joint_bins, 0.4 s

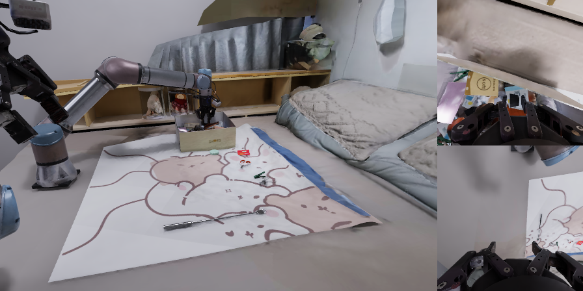R joints 45 -126 110 -95 -70 -41, 379 -371 421, 48 0 -88, 1 100 0, 88. L joints 114 -40 50 -100 -90 89, 689 753 103, 0 0 -100, 90 43 -1, 38. Camera 570 -731 522, 12 93 -36, 99 -13 0

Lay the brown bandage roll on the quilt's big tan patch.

128 128 128 128 128 128 255 124 121 132 134 134 94 113
